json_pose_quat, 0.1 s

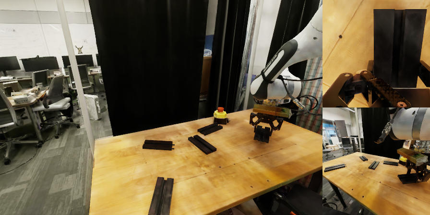R 413 -355 46, 1 0 -100, 93 36 1, 64. Camera 94 485 488, 78 -51 -35, -56 -83 -4
{"arm": {"position": [0.413, -0.355, 0.046], "rotation": [0.006, 0.565, 0.825, 0.002], "gripper": 0.064}}

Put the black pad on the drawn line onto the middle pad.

{"arm": {"position": [0.410, -0.355, 0.046], "rotation": [0.000, 0.566, 0.824, -0.001], "gripper": 0.023}}
